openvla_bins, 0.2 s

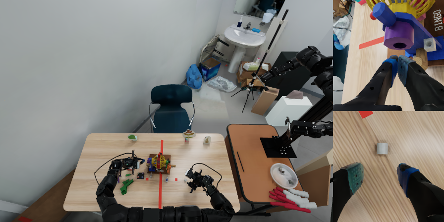R 163 487 1153, -42 31 85, 51 -69 50, 37. L -162 357 1178, 81 3 59, 0 100 -5, 0. Camera 1273, -1 -62 -78

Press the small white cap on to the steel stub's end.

127 136 138 123 131 132 101 128 128 128 128 128 128 0
